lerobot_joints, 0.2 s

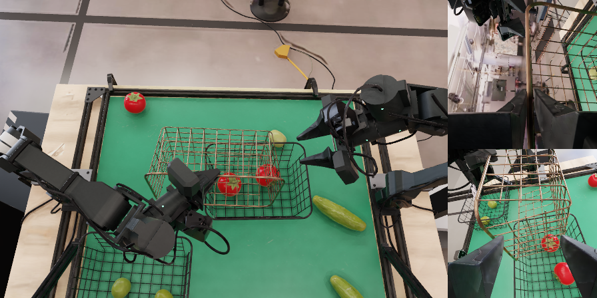R joints -7 68 84 -53 -12 7, 4 -134 370, -10 81 -57, 98 -2 -21, 56. L joints -31 92 86 -25 -71 52, -57 50 377, 67 -73 -15, -21 1 -98, 7. Camera -290 41 1019, 41 -1 -91, 1 -100 2
{"right_j1.pos": -7.1, "right_j2.pos": 67.7, "right_j3.pos": 84.4, "right_j4.pos": -53.2, "right_j5.pos": -11.6, "right_j6.pos": 7.1, "right_grip.pos": 70, "left_j1.pos": -30.8, "left_j2.pos": 92.1, "left_j3.pos": 85.7, "left_j4.pos": -25.3, "left_j5.pos": -71.0, "left_j6.pos": 52.4, "left_grip.pos": 8}

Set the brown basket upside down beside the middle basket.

{"right_j1.pos": -19.5, "right_j2.pos": 67.7, "right_j3.pos": 78.0, "right_j4.pos": -48.6, "right_j5.pos": -31.4, "right_j6.pos": 12.3, "right_grip.pos": 77, "left_j1.pos": -30.7, "left_j2.pos": 91.8, "left_j3.pos": 85.4, "left_j4.pos": -24.9, "left_j5.pos": -71.6, "left_j6.pos": 52.7, "left_grip.pos": 0}
